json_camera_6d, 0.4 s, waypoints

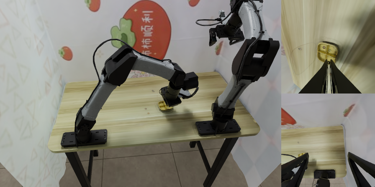R 384 -243 901, -4 37 93, 100 -6 6, 98. L 140 48 964, -5 46 89, 34 84 -42, 8. Camera 724, 0 -75 -66
{"right": {"position": [0.384, -0.243, 0.901], "rotation": [-0.075, -0.928, 0.364, 0.996, -0.056, 0.064], "gripper": 0.098}, "left": {"position": [0.140, 0.048, 0.964], "rotation": [0.938, -0.285, 0.199, 0.344, 0.842, -0.415], "gripper": 0.008}}

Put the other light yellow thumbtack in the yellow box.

{"right": {"position": [0.384, -0.244, 0.901], "rotation": [-0.075, -0.929, 0.363, 0.996, -0.056, 0.064], "gripper": 0.098}, "left": {"position": [0.153, 0.047, 0.972], "rotation": [0.935, -0.291, 0.202, 0.349, 0.855, -0.385], "gripper": 0.000}}
